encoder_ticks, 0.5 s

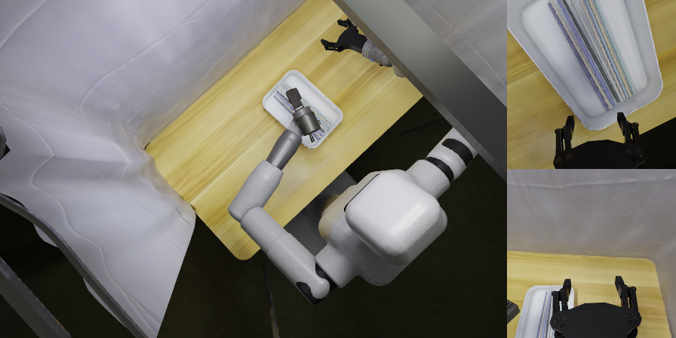R joints -9 65 14 -127 92 51 -35, 471 -325 332, 81 8 -58, 12 -99 2, 72. L joints -59 4 83 -82 -148 32 80, 312 -109 97, -4 -16 -99, -33 -93 16, 71. Camera 295 177 1457, 3 -3 -100, -68 -73 0
1944,2785,2211,605,3094,2628,1647,72,1371,2092,2993,1114,360,2416,2954,71

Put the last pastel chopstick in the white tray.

done
